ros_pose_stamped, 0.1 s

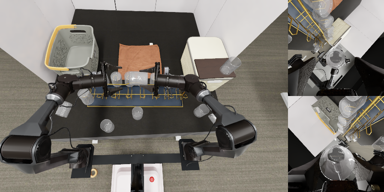R 331 -34 306, 29 92 -25, -68 1 -73, 66. L 332 79 309, 29 -90 -32, 68 -4 73, 97. Camera 0 0 850, 40 -6 -92, -5 -100 4
right_pose: {position: {x: 0.3312, y: -0.0341, z: 0.3063}, orientation: {x: -0.691, y: 0.385, z: 0.125, w: 0.599}}
right_gripper: {position: 0.0663}
left_pose: {position: {x: 0.3321, y: 0.0788, z: 0.3090}, orientation: {x: 0.712, y: 0.388, z: -0.109, w: 0.575}}
left_gripper: {position: 0.0971}

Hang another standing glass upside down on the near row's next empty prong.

right_pose: {position: {x: 0.3280, y: -0.0337, z: 0.3118}, orientation: {x: -0.690, y: 0.378, z: 0.126, w: 0.604}}
right_gripper: {position: 0.0555}
left_pose: {position: {x: 0.3328, y: 0.0726, z: 0.3114}, orientation: {x: 0.705, y: 0.384, z: -0.112, w: 0.586}}
left_gripper: {position: 0.0981}
